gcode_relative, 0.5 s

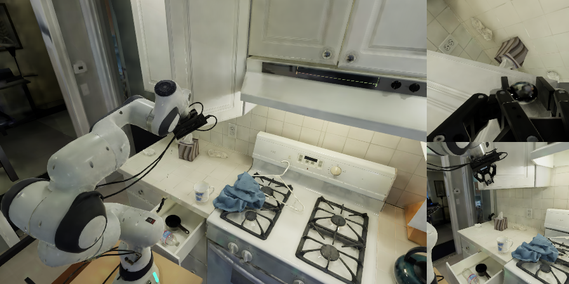R 437 34 496, 63 24 -73, -69 61 -39, 33. Camera -342 -504 980, 76 39 -52, 46 -89 0

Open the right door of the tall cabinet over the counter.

G91 G1 X-12.4 Y-33.4 Z-0.1 A-0.2 B-0.2 C4.8 S0.0
